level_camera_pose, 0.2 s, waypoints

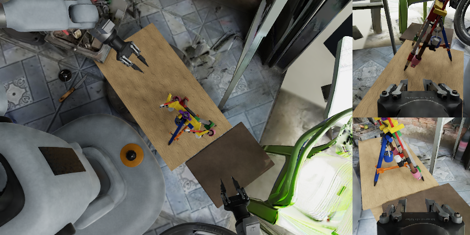R 193 1085 -5, -19 62 76, 97 0 25, 39. L -125 1084 438, 65 62 -43, -55 0 -83, 32. Camera 1424, 0 98 21, 100 0 0
R548771249481562576597500525039 L469771359565562457445500417032

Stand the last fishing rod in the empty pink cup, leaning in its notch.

done
